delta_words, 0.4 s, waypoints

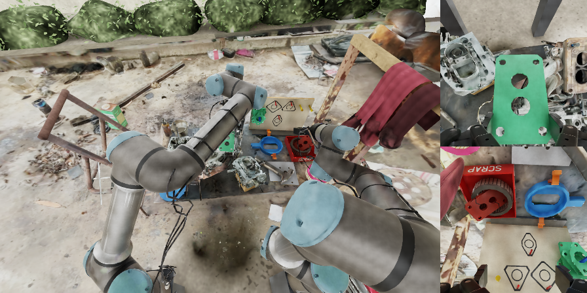R 394 654 636, 0 64 77, -100 0 0, 84. L 25 684 639, -9 96 -28, -99 -7 10, 70. Camera 924, -1 77 63, 100 2 0

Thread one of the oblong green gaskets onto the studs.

R tipaway 0 close 1 L left 81 up 2 near 28 tipnear 12 cw 1 tipleft 4 close 40
